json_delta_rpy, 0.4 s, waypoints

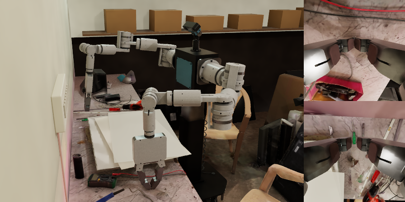R 691 -369 91, 14 -2 -99, -14 -99 0, 29. L 552 563 4, -1 0 -100, -99 14 1, 15. Base. Camera 979 1633 876, -35 -87 -34, -93 38 0

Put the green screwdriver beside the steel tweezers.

{"right": {"position": {"x": 0.1, "y": 0.3, "z": -0.4}, "rotation": {"roll": 0.5, "pitch": -0.1, "yaw": 0.2}, "grip": 0.36}, "left": {"position": {"x": -0.6, "y": 0.1, "z": -0.2}, "rotation": {"roll": 0.2, "pitch": 0.1, "yaw": -0.1}}}
